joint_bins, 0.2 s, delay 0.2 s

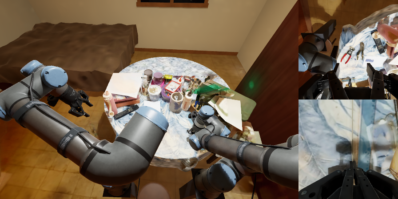R joints -60 -80 -150 -39 90 17, 306 -243 14, 0 0 -100, 22 -98 0, 2. L joints -28 -71 -99 -119 80 -29, 279 412 352, 1 -38 -92, 100 4 0, 63. Camera -125 64 937, 64 3 -77, 3 -100 -2

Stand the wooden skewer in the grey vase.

130 152 141 91 128 130 1 128 128 128 128 128 128 182
